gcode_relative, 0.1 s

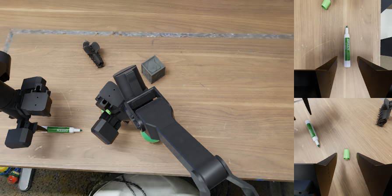R 458 123 49, 32 59 -74, 87 -50 -2, 41. L 410 293 59, -4 -35 -94, -100 0 4, 41. Camera 151 0 758, 44 2 -90, 4 -100 -1

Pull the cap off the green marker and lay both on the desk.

T1 G91 G1 X-0.3 Y-0.2 Z1.7 A0.0 B0.0 C0.0 S41.6
T2 G91 G1 X-0.3 Y0.0 Z1.3 A0.0 B0.1 C0.0 S41.8
